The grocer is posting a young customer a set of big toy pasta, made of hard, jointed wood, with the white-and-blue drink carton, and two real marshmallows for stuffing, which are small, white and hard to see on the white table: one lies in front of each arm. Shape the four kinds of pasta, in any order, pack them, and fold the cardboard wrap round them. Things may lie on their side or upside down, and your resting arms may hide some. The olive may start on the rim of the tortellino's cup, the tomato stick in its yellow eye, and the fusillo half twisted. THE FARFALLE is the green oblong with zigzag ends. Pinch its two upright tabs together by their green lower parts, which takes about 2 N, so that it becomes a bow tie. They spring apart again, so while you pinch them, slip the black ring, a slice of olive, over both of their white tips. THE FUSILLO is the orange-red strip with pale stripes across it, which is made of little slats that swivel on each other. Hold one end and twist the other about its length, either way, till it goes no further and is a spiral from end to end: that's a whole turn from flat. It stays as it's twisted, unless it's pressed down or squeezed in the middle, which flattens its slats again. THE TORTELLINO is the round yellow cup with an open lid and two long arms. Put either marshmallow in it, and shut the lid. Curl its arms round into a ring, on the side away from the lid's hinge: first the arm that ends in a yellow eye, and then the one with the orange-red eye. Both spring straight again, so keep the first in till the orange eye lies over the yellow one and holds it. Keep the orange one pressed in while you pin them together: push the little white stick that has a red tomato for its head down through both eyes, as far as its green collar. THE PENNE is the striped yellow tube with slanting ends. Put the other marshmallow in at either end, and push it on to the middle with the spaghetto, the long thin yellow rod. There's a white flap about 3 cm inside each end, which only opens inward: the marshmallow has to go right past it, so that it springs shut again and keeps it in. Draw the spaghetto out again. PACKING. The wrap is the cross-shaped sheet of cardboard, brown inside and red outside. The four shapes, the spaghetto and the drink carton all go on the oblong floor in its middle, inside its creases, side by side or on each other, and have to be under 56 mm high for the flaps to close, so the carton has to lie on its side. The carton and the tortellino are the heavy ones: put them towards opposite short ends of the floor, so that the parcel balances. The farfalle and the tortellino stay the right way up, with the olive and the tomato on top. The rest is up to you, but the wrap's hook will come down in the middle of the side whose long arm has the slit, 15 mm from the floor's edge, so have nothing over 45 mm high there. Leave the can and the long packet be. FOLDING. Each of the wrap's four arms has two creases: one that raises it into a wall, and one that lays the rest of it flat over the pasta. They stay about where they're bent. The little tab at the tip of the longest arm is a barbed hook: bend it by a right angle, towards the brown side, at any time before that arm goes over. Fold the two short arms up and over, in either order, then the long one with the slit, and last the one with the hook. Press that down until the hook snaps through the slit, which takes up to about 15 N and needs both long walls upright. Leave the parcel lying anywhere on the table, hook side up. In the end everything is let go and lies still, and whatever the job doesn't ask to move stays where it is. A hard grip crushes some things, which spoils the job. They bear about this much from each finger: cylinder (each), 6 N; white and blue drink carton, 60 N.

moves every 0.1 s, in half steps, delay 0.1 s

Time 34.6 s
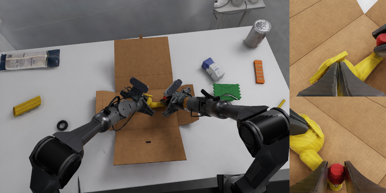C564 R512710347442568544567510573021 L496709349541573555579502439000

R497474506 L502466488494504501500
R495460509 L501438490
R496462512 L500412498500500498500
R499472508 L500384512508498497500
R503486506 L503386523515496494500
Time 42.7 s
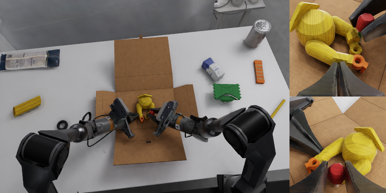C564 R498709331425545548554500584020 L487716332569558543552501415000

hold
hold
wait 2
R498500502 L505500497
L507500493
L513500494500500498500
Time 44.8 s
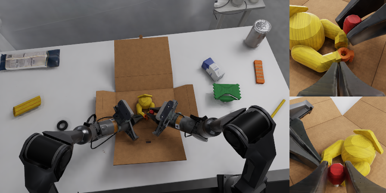C564 R497709331424544548554500584020 L491716330569558543552500415000

hold
hold
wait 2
L500502502
hold
L502500502
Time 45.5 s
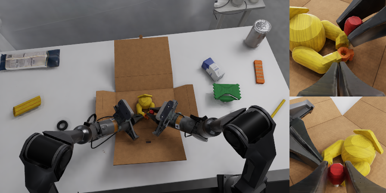C564 R497709331424544548554500584020 L491716330570558543552501415000

L504500503
L504500503
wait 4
R500494500
R502488500
R502472500
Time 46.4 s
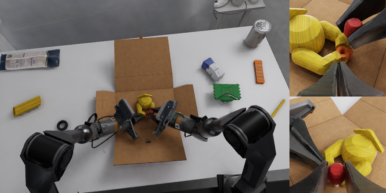C564 R498709331425546548554500584020 L491716331570558543552501414000

R500456500
R492452499
R484458500
R480474499
R478484497
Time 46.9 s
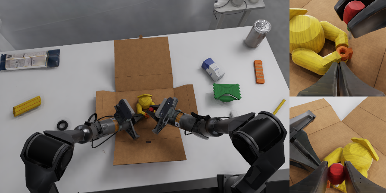C564 R496703332425545548553500585020 L491716331570558543552501415000

R480490497
R482492500
R490492503
R490496503
R488500500
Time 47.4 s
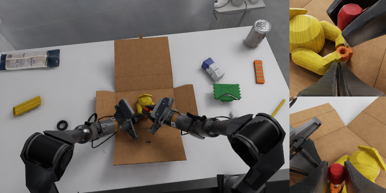C564 R493702331424545548553500585020 L491716331570558543552501415000

R490500501
R496500501
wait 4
R504500503
R504504503
R504508501
R504514501
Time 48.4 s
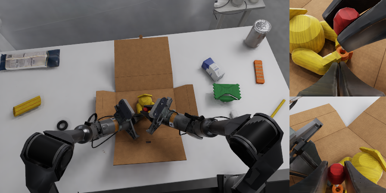C564 R492703331425545547553500585020 L491716331570558543552501415000

R504518501
R504520501
R504522501
R504516501
R504516499
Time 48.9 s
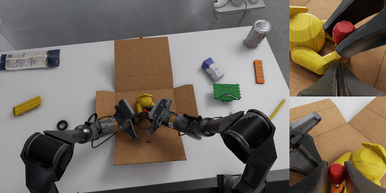C564 R491707332424545547553499585020 L491716331569558543552501415000

R505516497
R504516499
R505514497
R505514497
R506514497
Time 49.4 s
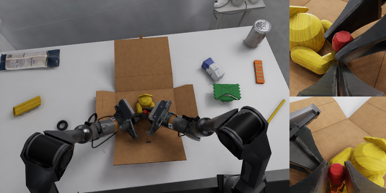C564 R491709332424545548553499585020 L491716331569558543552501415000

R506512497
R508510497
R511512495
R511512495
R509512495
R511512495
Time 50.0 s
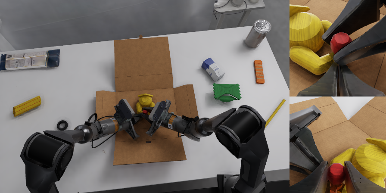C564 R491709332423543548553499585020 L491716331569558543552501415000

R509510495
R508510497
R506510497
R506510497
R505510497
R505508497
R504508499
R502508498
R502506498
R502506498
R502506498
R502506498
R502504500
hold
hold
R502504500
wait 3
R502504498498500500525
R502504498498500500525
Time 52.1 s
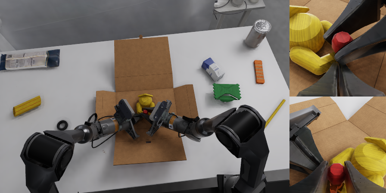C564 R492710332424543548553500585025 L491716331569558543552501415000

R500500500500500500519
R488482502505498507500
R490484503503498506500
R490484503503498505500
R490484503503498505500
R492486503503498505500
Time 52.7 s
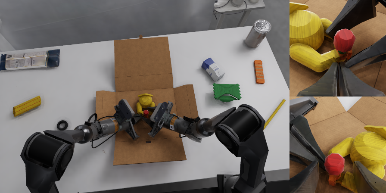C564 R493712331425547547554500584043 L491717331569558543552501415000

R492486503
R492488503
R492488503
R494488503
R496490501
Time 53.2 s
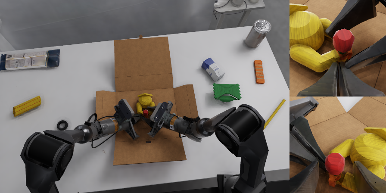C564 R493712331425546547553500585044 L491717331569558543552501415000

R496492501
R496492501
R496492501
R497492504
R497492504
R498494502
R498494502
R498494502
R500496502
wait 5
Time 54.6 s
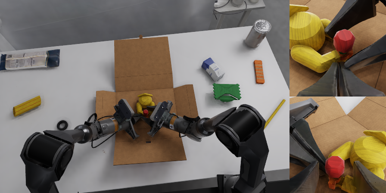C564 R493711332424545548553500585044 L491717331569558543553501415000

R505488495
R511474491
R530458484500502498500 L491490493
R550456476497504492500 L476482487
R549482478493506489500 L473490488
R566500487493512481500 L461488478495496505500
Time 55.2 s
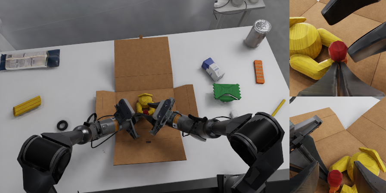C564 R496698330423541550553496585044 L491711329571555543550502414000

R584510491496518471500 L451480473493494507500
R579514495496518471500 L451482473493494507500
R587518496496518469500 L463494487490484513500
R597520499494522469500 L474506496488476516500
R599520499494524469500 L479510503485472518500
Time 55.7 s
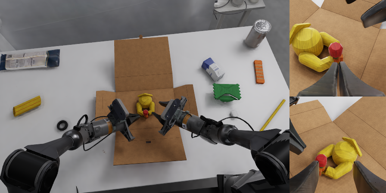C564 R508695330434549557559487580044 L488705327568558545554502416000

R601522498492526469500 L485510508483468518540
R605524496488526468500 L490508515484464516540
R603526496486526468500 L493506521486462516540
R606530494482528469500 L493506521486460514540
R606532490480528471500 L491506521484460514540
